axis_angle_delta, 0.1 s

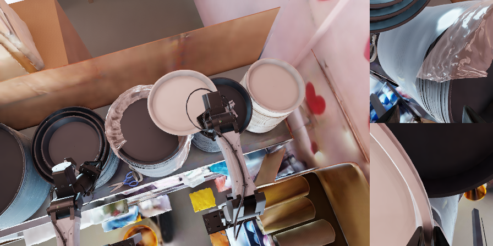R 347 -253 475, 26 6 -96, -90 -34 -26, 9. L 312 176 460, 49 -36 -80, 53 -60 59, 49. Camera 95 -90 1545, 26 -8 -96, -29 -96 0

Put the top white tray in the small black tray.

right position: -1.9 7.0 1.7; rotation: -0.26 -0.07 0.96 17.1; gripper: 0.0
left position: -1.7 -5.1 4.5; rotation: 0.35 0.11 -0.93 4.9; gripper: 5.0
